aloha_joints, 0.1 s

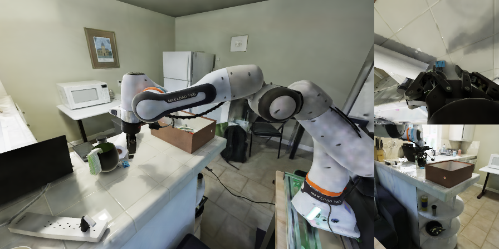R joints 20 49 6 -56 -4 116 -30, 752 332 78, 17 9 -98, -81 58 -8, 63. Camera 262 676 471, 45 -79 -42, -86 -51 2
[0.357, 0.849, 0.101, -0.972, -0.077, 2.017, -0.524, 0.72]

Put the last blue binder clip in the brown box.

[0.373, 0.856, 0.094, -0.930, -0.091, 1.984, -0.517, 0.72]
